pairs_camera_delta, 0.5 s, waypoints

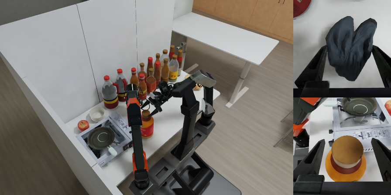R -4 85 1220, -78 61 -10, -55 -61 56, 73. L -82 52 1483, 6 25 97, 99 9 -9, 70. Camera 1154, 0 -70 -71

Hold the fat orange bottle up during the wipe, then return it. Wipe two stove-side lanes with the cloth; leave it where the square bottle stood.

R: position x=+7 y=+17 z=+15 rotation rx=+0.9 ry=+2.3 rz=-3.1 grip=+1 | L: position x=+0 y=+0 z=+0 grip=-40
